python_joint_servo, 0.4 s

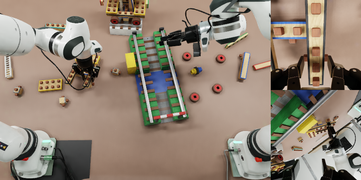R joints 9 13 17 -129 95 125 76, 466 -101 220, 0 93 -37, -81 21 54, 50. L joints -26 11 -8 -137 -7 131 -18, 335 278 66, -32 4 -95, -17 -98 1, 49. Camera -93 19 1035, 35 1 -94, 0 -100 -1
right.servo_j([0.151, 0.229, 0.298, -2.251, 1.652, 2.180, 1.329])
right.gripper.move(0.050)
left.servo_j([-0.446, 0.200, -0.139, -2.396, -0.128, 2.293, -0.314])
left.gripper.move(0.049)

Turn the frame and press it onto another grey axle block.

left.servo_j([-0.438, 0.155, -0.133, -2.376, -0.125, 2.221, -0.307])
